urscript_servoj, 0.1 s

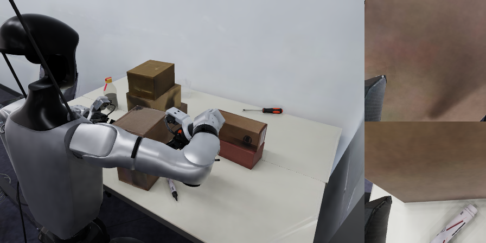R joints -45 -70 34 0 37 20 85, 239 -129 132, -19 73 -66, 98 11 -16, 65. L joints -13 40 1 -17 -42 40 -67, 226 56 133, 9 -99 -10, -92 -12 38, 67. Camera -273 -499 595, 73 46 -51, 53 -85 1
servoj([-0.7882, -1.2168, 0.5875, 0.0042, 0.6450, 0.3541, 1.4789]) # right
rq_move(52) # right
servoj([-0.2258, 0.7033, 0.0151, -0.2933, -0.7374, 0.6949, -1.1773]) # left
rq_move(46) # left

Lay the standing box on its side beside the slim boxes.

servoj([-0.7940, -1.2220, 0.5825, 0.0152, 0.6586, 0.3483, 1.4757]) # right
rq_move(50) # right
servoj([-0.2288, 0.7004, 0.0098, -0.2955, -0.7395, 0.6870, -1.1871]) # left
rq_move(50) # left
